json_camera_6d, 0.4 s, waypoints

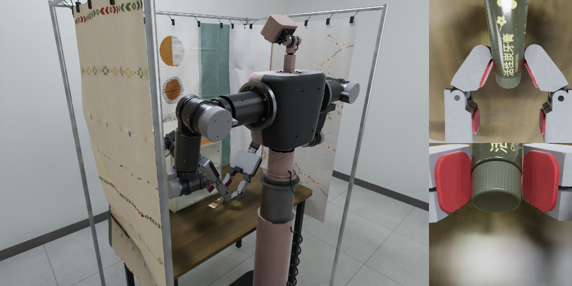R 71 283 1412, -48 86 -18, -70 -25 67, 23. L 25 255 1352, 39 71 59, -64 -26 72, 106. Camera 805, 0 -94 -34
{"right": {"position": [0.071, 0.283, 1.412], "rotation": [-0.536, -0.443, -0.719, -0.698, -0.247, 0.673], "gripper": 0.023}, "left": {"position": [0.025, 0.255, 1.352], "rotation": [-0.663, 0.659, -0.356, -0.642, -0.255, 0.723], "gripper": 0.106}}

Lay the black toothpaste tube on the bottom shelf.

{"right": {"position": [0.071, 0.283, 1.412], "rotation": [-0.536, -0.444, -0.718, -0.697, -0.247, 0.673], "gripper": 0.022}, "left": {"position": [0.036, 0.123, 1.337], "rotation": [-0.655, 0.576, -0.489, -0.715, -0.264, 0.647], "gripper": 0.106}}
